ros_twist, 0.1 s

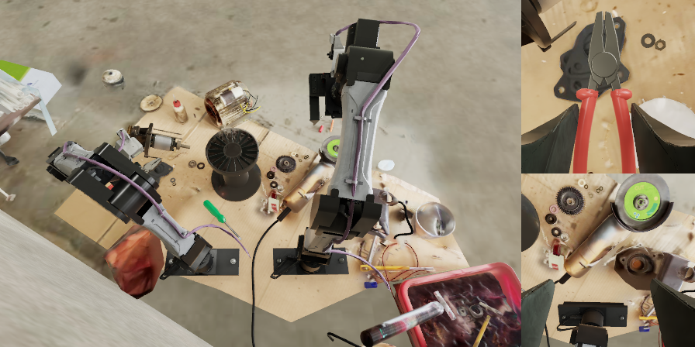R 274 -192 320, 46 2 -89, 2 -100 -1, 87. L 251 363 88, 56 -45 -69, -69 -72 -9, 47. Camera -188 -21 906, 47 1 -88, -1 -100 -1

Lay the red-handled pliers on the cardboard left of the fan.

right_twist: {linear: {x: 0.000, y: 0.000, z: 0.000}, angular: {x: 0.00, y: 0.00, z: 0.00}}
right_gripper: {position: 0.087}
left_twist: {linear: {x: -0.001, y: 0.265, z: -0.013}, angular: {x: -0.13, y: 0.04, z: 0.36}}
left_gripper: {position: 0.003}
